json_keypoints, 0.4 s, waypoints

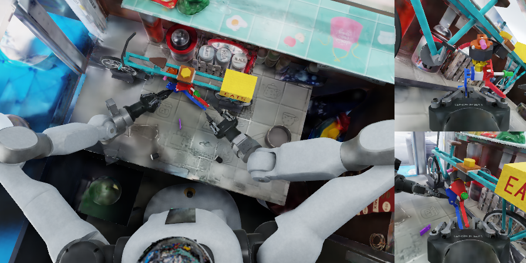R 423 -105 124, 75 47 -47, 58 -80 13, 32. L 525 35 62, 48 -87 -12, -70 -47 54, 4. Camera 160 -41 1182, 17 -1 -98, -6 -100 0
{"right": {"points": [333.3, -161.6, 180.3, 407.9, -84.5, 120.6, 438.1, -126.1, 127.1]}, "left": {"points": [466.9, 138.6, 76.9, 516.4, 29.0, 68.8, 533.5, 40.4, 55.6]}}

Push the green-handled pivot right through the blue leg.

{"right": {"points": [335.7, -160.0, 176.7, 413.3, -79.9, 125.0, 443.3, -123.6, 129.6]}, "left": {"points": [475.0, 131.6, 81.8, 526.4, 23.1, 73.1, 540.5, 32.4, 62.4]}}
